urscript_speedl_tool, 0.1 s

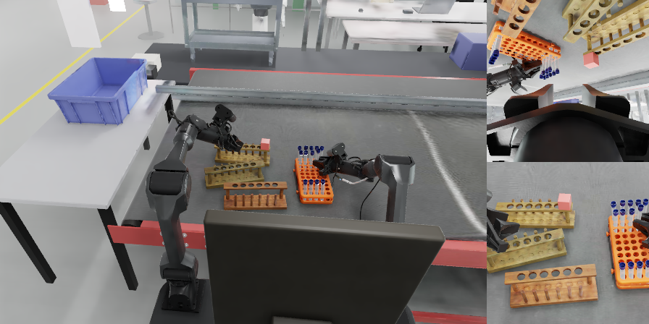R 315 867 1086, -66 32 68, -71 -1 -70, 11. L -24 673 951, 61 61 51, -64 -1 77, 36. Camera 927, 0 63 78, 100 0 0

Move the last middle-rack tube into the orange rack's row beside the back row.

speedl(in_tool([-0.003, -0.003, 0.002, 0.00, 0.00, 0.00]), a=5) # right
rq_move(255) # right
speedl(in_tool([0.000, 0.000, 0.000, 0.00, 0.00, 0.00]), a=5) # left
rq_move(144) # left
